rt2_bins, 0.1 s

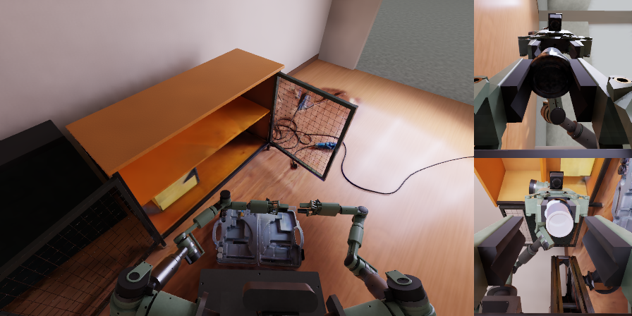R 520 -237 373, 2 100 -1, 1 -1 -100, 48. L 520 -155 367, -3 -100 0, 0 0 100, 29. Camera -97 78 1455, 67 3 -74, 3 -100 -1

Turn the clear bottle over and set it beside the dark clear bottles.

0 127 121 137 128 129 128 237 128 128 128 128 128 128 188
